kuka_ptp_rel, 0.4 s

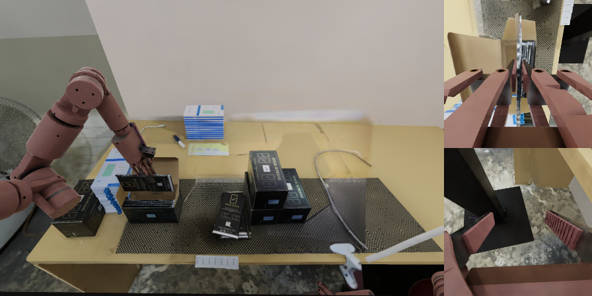R joints -118 41 62 -125 58 32 -44, 165 -224 -25, 10 65 -75, 99 -17 -1, 80. L joints -139 -85 118 -102 -49 123 22, 474 239 204, 1 -17 -99, -100 -1 -1, 7. Torso joints 139. Base. Camera 58 0 688, 76 1 -65, 1 -100 -1

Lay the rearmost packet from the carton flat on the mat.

R: GRIP(81.2)
L: PTP_REL {A1 5.65, A2 -0.87, A3 2.23, A4 -17.07, A5 0.28, A6 6.24, A7 -10.27}
L: GRIP(0.0)
